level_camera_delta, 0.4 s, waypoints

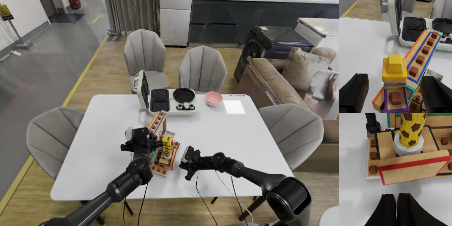R 85 774 383, -64 71 29, 41 0 91, 0. L -98 573 405, -12 44 89, 99 -1 14, 53. Camera 875, 2 73 69, 100 -2 0

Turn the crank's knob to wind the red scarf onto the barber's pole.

R499502498499498500500 L500500500500500500501
